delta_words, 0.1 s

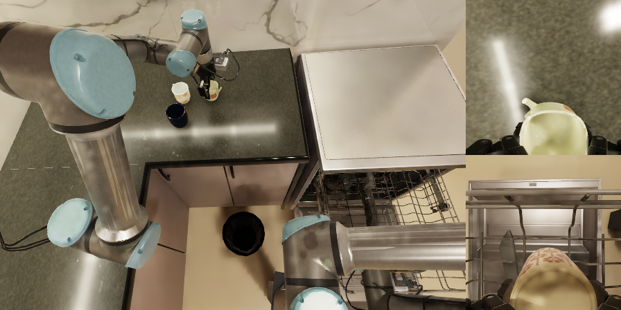R 479 1079 44, 7 100 0, -100 7 -1, 88. L -148 763 672, 0 100 0, -25 0 -97, 65. Camera 1662, -6 89 44, 100 7 0

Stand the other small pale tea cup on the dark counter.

R up 3 tipaway 0 close 41 L open 23
